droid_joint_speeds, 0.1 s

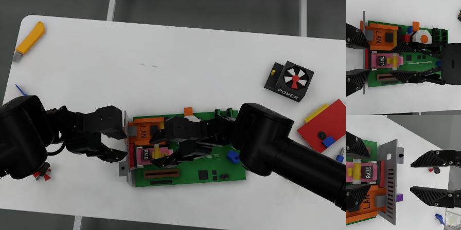R joints -52 -25 85 -83 -24 19 39, 369 107 84, -12 69 -71, 98 18 1, 45. L joints -39 69 -63 -120 26 40 -40, 363 193 141, 8 -48 -88, -99 -17 0, 36. Camera 128 38 1158, 31 3 -95, 10 -99 0

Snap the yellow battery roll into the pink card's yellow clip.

[0.07, 0.03, 0.00, 0.11, 0.01, -0.11, -0.05, 0.67, 0.00, 0.00, 0.00, 0.00, 0.00, 0.00, 0.00, 0.65]
